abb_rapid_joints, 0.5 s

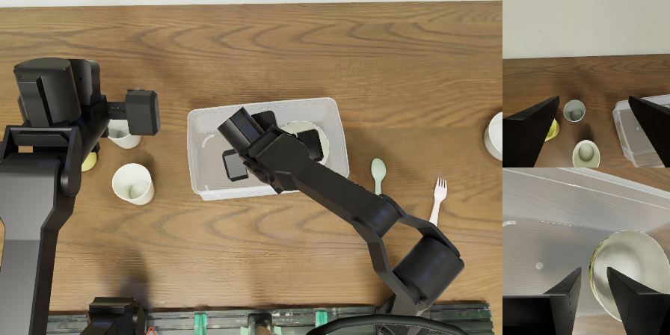R joints 43 108 74 -38 24 26, 344 -28 73, 48 -11 -87, 17 -96 22, 31. L joints 0 69 74 -44 1 1, 349 247 304, 78 -2 -63, -2 -100 0, 86. Camera 31 30 888, 32 -1 -95, 0 -100 1
T_ROB_R: MoveAbsJ [43.1,107.8,73.5,-38.0,24.1,26.1], vmax, fine, tool0;
T_ROB_R: g_MoveTo 30.7;
T_ROB_L: MoveAbsJ [-0.4,68.8,74.0,-44.1,0.7,0.5], vmax, fine, tool0;
T_ROB_L: g_MoveTo 86.0;

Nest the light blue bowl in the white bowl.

T_ROB_R: MoveAbsJ [39.6,104.8,91.8,-62.8,23.6,31.3], vmax, fine, tool0;
T_ROB_R: g_MoveTo 30.4;
